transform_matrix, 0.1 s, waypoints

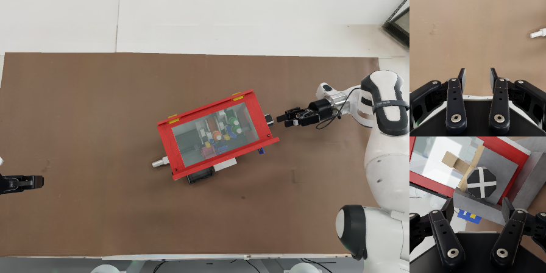R 617 -272 113, -28 96 -6, 43 7 -90, 66. L 420 419 344, 0 1 -100, 7 -100 -1, 40. Camera 451 20 890, 14 -2 -99, 0 -100 2
right matrix: 0.855 0.434 -0.285 0.617 0.284 0.069 0.956 -0.272 0.435 -0.898 -0.064 0.113; gripper: 0.066
left matrix: 0.998 0.067 -0.004 0.420 0.067 -0.998 0.007 0.419 -0.004 -0.007 -1.000 0.344; gripper: 0.040

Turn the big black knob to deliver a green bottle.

right matrix: 0.817 0.463 -0.343 0.635 0.294 0.177 0.939 -0.262 0.496 -0.868 0.009 0.111
left matrix: 0.998 0.069 -0.004 0.420 0.069 -0.998 -0.001 0.419 -0.004 0.001 -1.000 0.344
